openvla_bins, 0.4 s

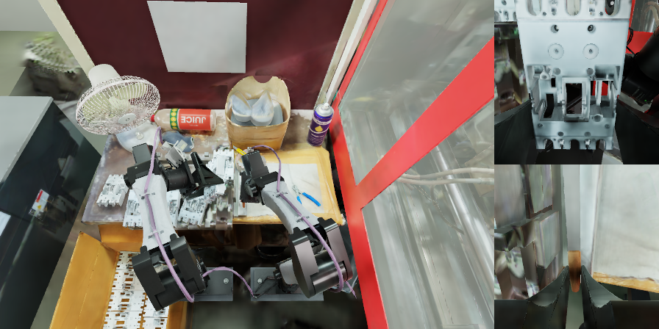R -9 116 913, -27 12 96, 96 11 26, 11. L -103 61 784, 73 -11 68, 58 -44 -69, 73. Camera 921, 2 -49 -87

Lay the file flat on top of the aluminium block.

126 130 131 127 129 128 25 125 120 128 126 149 116 92
